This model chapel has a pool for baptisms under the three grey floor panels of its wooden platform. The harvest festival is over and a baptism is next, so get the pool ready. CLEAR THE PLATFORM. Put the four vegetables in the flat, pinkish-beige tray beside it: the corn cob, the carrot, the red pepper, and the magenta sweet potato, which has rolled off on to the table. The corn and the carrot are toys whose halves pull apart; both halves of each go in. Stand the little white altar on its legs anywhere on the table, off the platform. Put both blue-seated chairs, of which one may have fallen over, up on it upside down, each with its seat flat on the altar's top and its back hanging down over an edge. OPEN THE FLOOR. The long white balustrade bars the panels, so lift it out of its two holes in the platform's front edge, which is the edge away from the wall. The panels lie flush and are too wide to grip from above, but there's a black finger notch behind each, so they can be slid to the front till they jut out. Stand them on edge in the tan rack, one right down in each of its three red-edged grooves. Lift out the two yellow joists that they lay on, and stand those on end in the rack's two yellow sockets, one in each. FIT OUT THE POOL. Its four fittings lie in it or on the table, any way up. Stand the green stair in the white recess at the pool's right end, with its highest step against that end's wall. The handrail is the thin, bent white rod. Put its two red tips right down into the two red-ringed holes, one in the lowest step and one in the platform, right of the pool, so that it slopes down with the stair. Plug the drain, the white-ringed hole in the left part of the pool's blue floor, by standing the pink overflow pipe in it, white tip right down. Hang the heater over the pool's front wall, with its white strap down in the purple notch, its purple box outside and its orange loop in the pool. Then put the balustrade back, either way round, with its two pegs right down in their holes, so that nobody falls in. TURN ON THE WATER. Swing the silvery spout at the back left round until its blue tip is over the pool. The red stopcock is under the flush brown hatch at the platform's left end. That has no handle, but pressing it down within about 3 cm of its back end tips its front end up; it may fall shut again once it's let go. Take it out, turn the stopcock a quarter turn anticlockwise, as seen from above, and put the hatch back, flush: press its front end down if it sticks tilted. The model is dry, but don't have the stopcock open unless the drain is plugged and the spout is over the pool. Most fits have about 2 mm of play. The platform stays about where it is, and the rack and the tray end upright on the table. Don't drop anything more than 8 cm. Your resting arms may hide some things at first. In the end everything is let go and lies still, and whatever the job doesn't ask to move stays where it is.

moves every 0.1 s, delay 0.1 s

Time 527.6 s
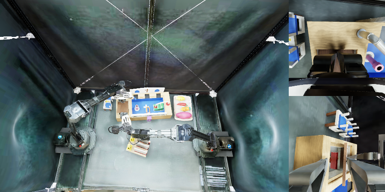C565 R466782343457554573508582444032 L467788371504600503400504492000

R507478509499503505500 L500507496
R505478509500503504500 L500507496
R504479508500502504500 L500507496
R503478508501502504500 L500506497
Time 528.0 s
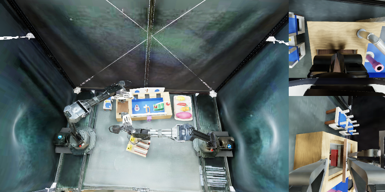C565 R467782343458554573507582443032 L467788371504600503400504492000

R502478507500502504500 L500506497
R503479507500502504500 L500507496
R502478507500502504500 L500507496
R502479507501502504500 L500507496
R502479507501502504500 L500507496
R502479507500502504500 L500506497
R502478507500501504500 L500506497
R502479507501501504500 L500507496
R502478507501501504500 L500507496
R502478507501502504500 L500507497
R502479506500502504500 L500506497
R502478506500502504500 L500507497
R500500500500500500500 L500507496
L500507496
L500507497
R500498501 L500507496
R501492503500501501500 L500507496
R501482506500501504500 L500507497
R501477507500502505500 L500507496
R502478507500502504500 L500507496
R502478506500502505500 L500507497
R501478506500502505500 L500506497
R502479506500502504500 L500507496
